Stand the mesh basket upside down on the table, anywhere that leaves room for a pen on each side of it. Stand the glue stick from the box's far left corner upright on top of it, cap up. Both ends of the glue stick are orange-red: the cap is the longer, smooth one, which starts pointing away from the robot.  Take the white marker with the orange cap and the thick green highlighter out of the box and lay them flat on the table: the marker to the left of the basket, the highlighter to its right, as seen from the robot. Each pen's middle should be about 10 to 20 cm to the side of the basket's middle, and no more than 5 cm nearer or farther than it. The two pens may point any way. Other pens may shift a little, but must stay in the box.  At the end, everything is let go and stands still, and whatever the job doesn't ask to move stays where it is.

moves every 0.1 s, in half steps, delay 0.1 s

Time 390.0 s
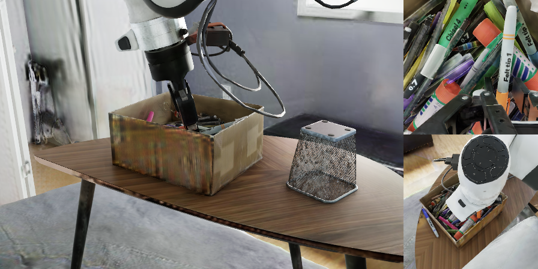C521 R500583456527596503517498402028e591502409

R512500497
R512500497
R511500498
R515502496
R518510493
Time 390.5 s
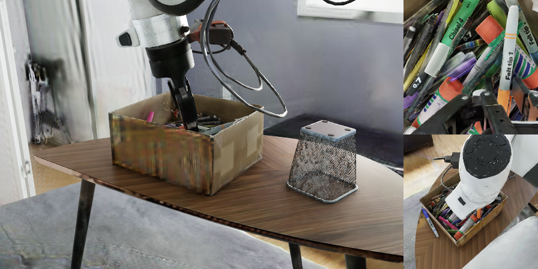C521 R499581457525597504517500402028e592501408

R517518490
R513522490
R506520492
R500512497
hold
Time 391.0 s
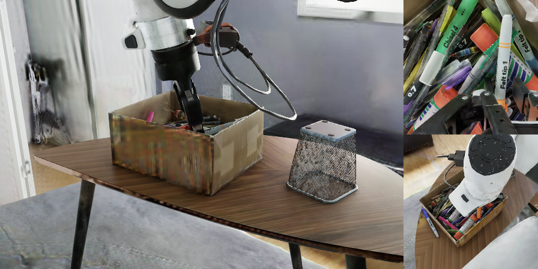C521 R502582455525597505516500401028e595498408

hold
hold
hold
hold
hold
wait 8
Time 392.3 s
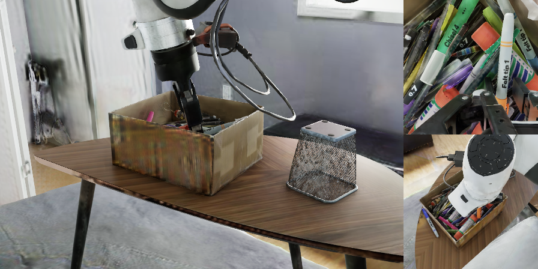C521 R501583456525597504516500401028e594499408

hold
R502498497
R504498495
R505498496
R505498496498500499472
R505498496498500499472
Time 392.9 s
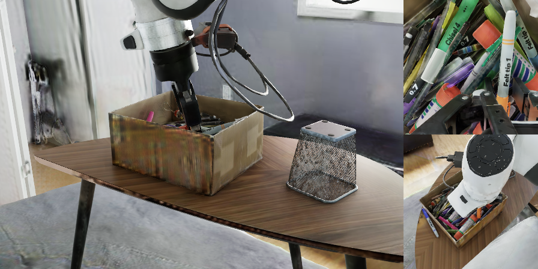C521 R501583456525597504516500401027e594499408

R504498495498500499474
R502500497498500499484
R502500497498500499488
R502500497498500499488
R500500497500500500488
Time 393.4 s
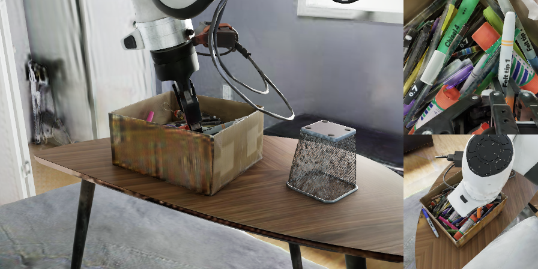C521 R501583456526597504516500401012e594499408

hold
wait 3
R497470498
R496440499499504502490
R495398496501516508490
R495366494502530514490
